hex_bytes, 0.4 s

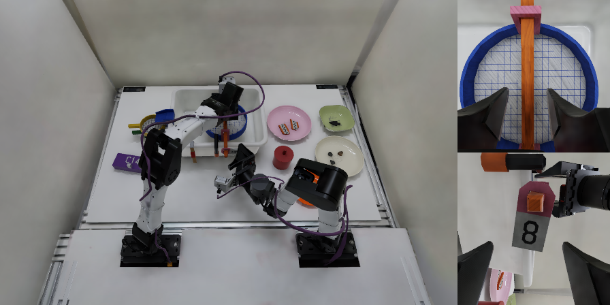R 39 830 502, -53 5 85, -2 -100 4, 83. L -16 816 685, -2 65 76, 100 0 3, 46. Camera 959, 0 85 52, 100 0 0

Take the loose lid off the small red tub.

78D7DB72583476E8F20938A67897117FE80B7FC78A
